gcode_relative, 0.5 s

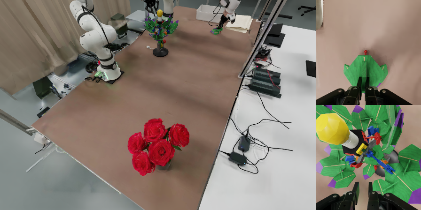R 117 45 317, 50 -8 -86, -76 -51 -39, 21. L 590 602 71, -28 28 -92, 22 -91 -34, 7. Camera 859 -1159 866, -32 51 -80, 86 50 -3

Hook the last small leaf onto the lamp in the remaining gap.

T1 G91 G1 X1.9 Y-2.6 Z34.2 A-0.6 B0.2 C7.3 S21.4
T2 G91 G1 X-4.5 Y-10.1 Z21.9 A-0.7 B0.5 C2.0 S0.3
